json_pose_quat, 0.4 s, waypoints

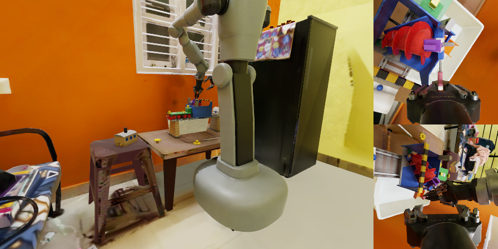R 468 -138 397, 4 82 -57, -14 57 81, 79. L 486 -52 284, 33 -5 -94, 82 50 26, 11. Camera -814 885 450, 81 -53 -25, -54 -84 1
{"right": {"position": [0.468, -0.138, 0.397], "rotation": [0.050, -0.054, 0.885, 0.459], "gripper": 0.079}, "left": {"position": [0.486, -0.052, 0.284], "rotation": [0.156, 0.494, 0.853, 0.062], "gripper": 0.011}}

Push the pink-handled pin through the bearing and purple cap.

{"right": {"position": [0.469, -0.145, 0.387], "rotation": [0.051, -0.048, 0.879, 0.471], "gripper": 0.080}, "left": {"position": [0.485, -0.050, 0.279], "rotation": [0.156, 0.493, 0.854, 0.062], "gripper": 0.000}}
